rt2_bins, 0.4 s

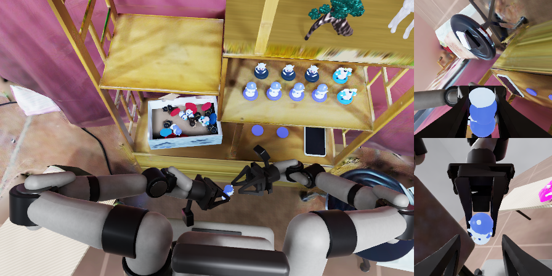R 237 -50 186, -45 88 15, 66 45 -61, 42. L 205 -8 182, 3 -81 -58, 65 46 -60, 28. Camera -28 40 1135, 41 1 -91, 6 -100 1

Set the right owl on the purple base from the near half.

0 124 135 129 128 128 128 137 128 128 128 128 128 128 189
